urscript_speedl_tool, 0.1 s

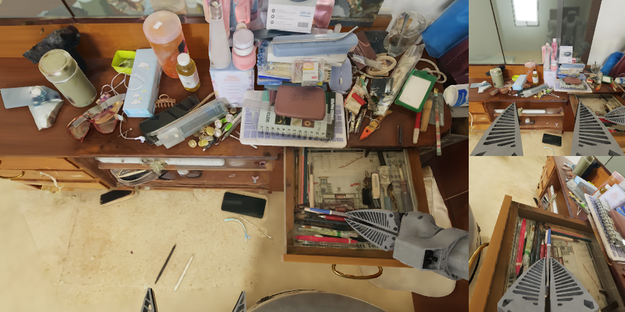R 237 687 126, -56 70 44, 13 -45 88, 6. L -76 448 -28, 3 37 93, 100 -1 -3, 119. Camera 717, -5 92 38, 100 5 0

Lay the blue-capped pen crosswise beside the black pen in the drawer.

speedl(in_tool([0.000, -0.003, -0.004, 0.00, 0.00, 0.00]), a=5) # right
rq_move(214) # right
speedl(in_tool([0.000, 0.000, 0.000, 0.00, 0.00, 0.00]), a=5) # left
rq_move(2) # left
